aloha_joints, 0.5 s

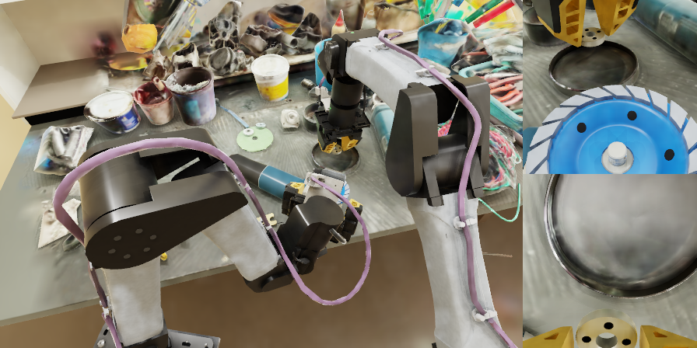R joints 21 140 132 -78 0 2, 456 -58 84, 5 2 -100, 32 -95 0, 27. L joints -55 107 30 55 -38 -12, 313 -39 81, 92 -24 -30, -26 -96 -4, 92. Camera -74 -5 588, 64 16 -75, 16 -98 -7
[-0.963, 1.870, 0.523, 0.962, -0.670, -0.207, 0.99, 0.364, 2.447, 2.298, -1.366, 0.002, 0.035, 0.29]

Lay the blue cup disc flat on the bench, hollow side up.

[-0.948, 1.873, 0.547, 0.972, -0.655, -0.207, 1.00, 0.344, 2.505, 2.353, -1.332, -0.001, 0.007, 0.00]
